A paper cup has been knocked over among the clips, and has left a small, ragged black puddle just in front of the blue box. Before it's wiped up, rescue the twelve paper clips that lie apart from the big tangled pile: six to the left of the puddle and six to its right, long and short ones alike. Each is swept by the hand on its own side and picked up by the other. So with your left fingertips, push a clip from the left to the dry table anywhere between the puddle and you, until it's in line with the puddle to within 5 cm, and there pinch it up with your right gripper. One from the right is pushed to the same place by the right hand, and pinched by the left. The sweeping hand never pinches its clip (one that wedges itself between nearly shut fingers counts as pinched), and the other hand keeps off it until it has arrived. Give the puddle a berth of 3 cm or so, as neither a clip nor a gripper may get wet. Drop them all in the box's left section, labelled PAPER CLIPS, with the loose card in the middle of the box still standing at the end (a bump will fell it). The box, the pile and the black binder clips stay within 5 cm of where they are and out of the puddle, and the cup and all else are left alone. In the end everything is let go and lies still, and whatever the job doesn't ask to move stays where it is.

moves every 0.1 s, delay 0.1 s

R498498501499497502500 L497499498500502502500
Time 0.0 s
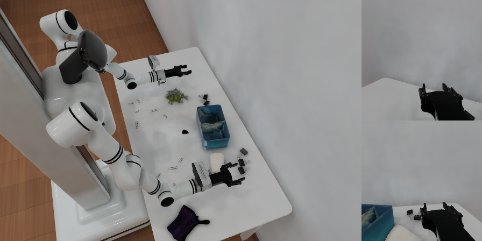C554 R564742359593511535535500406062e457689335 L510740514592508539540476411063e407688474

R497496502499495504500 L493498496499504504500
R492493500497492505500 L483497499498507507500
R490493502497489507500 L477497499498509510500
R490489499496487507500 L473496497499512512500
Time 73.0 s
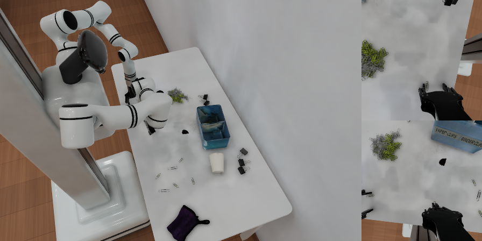C554 R463760417500600501551500414005e483659371 L433769475495600498418495443063e404657508

R516492511508500499496 L494501492499489500500
R521491513509500499496 L494501490499483500500
R524490514509501499496 L494501488500481500500
R524489514509501498496 L494501487500481500500
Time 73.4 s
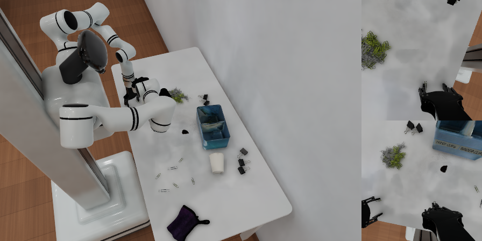C554 R469757422501599511552509415005e486657366 L431769473496600497430495429063e401659508

R524489515508500497496 L496500486499481500500
R523489515507500498496 L496500487499481500500
R524490515506501498496 L498501487500481500500
R524490513506502497496 L498501486500481501500
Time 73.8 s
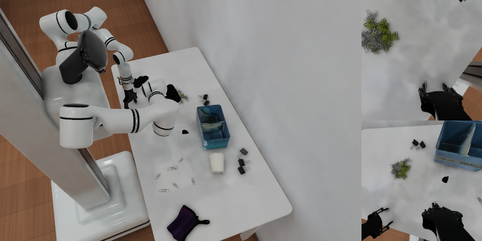C554 R478753428504598522552517416005e488655362 L430769468498600496453495412063e397664506

R523490514505501497496 L499500485499482500500
R524489514505500497496 L500500486499482500500
R524489514504501496496 L500501487500481500500
R524490513504501496496 L502501486500481500500
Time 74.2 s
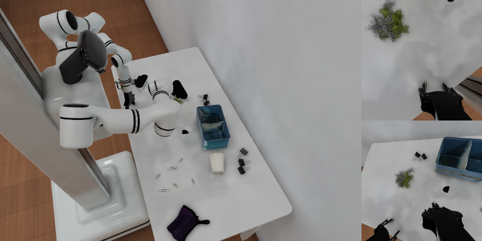C554 R487749434507596528552520417005e489653361 L430769463499600496479495402063e395669502

R525489514503500496496 L502500485499481500500
R527489512503501496496 L504500486499481500500
R526490510503501496496e500501499 L504500487499481500500
R526491508503501496496e500502498 L505501487500481500500
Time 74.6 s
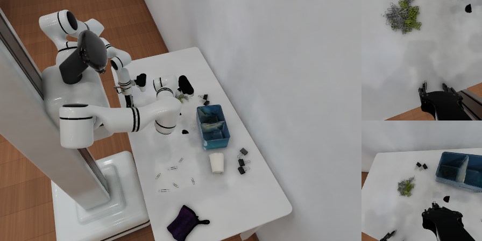C554 R498744440513593533553522418005e490652361 L432769458501600495511495401063e393675497

R527493504502501496496 L505501488500481500500
R527492503502501496496 L507500487499481500500
R529491502502502496496 L507500489499481500500
R528492500502501496496 L507501489499481500500
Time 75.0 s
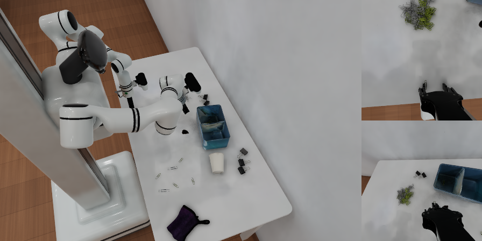C554 R507742441518592535554521418005e490651360 L435769455502600496535495407063e393679493

R529494498502501496496 L508501489500482501500
R529496497502501496496 L508500489500484501500e507508488
R529500497502502496496 L510500485499492500500
R529503498502502497496 L512500484
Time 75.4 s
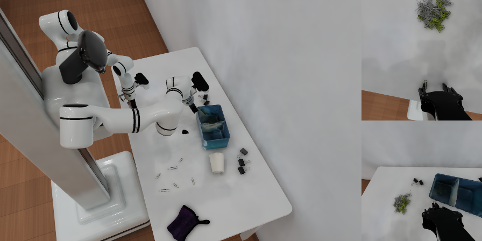C554 R520739441525589538554520418005e491651359 L438769451502600496557495418063e396683487

R528508498502501496496 L514499480
R525511499502501496496 L516499477
R522516500 L517499474
R521518500501501498496 L517499473
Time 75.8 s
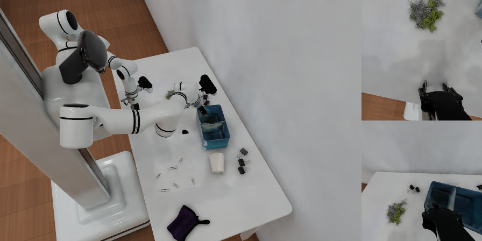C554 R530742440529587540555519419005e490653360 L443769444502600496557496418063e401685482

R516516502 L517499472
R512514502 L517500473e528498485
R505509502500501501530 L517499473e530495487
R500503502500501501530 L518499473
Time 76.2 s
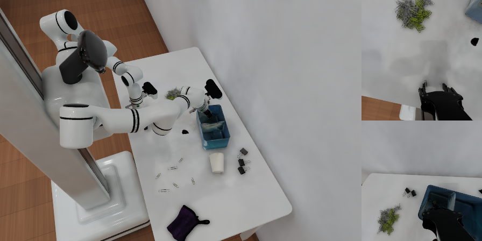C554 R537748440531587540554518418010e487656363 L451769434502600496558496419063e412686474

R498500502500500500523 L517499473
R500500500500500500506 L516499472
L514499474e526490486
L513499476e527487489
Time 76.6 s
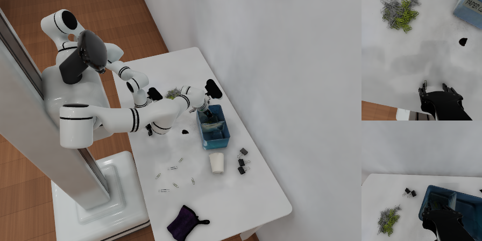C554 R536748441531586540554519418033e487656364 L456769426502600496558496418063e419685469

R494496498500500500494 L513499482
R489491495500500501494 L512500484
R484488491499498502500 L509500483
R482487487498498502500 L508499483e519487491
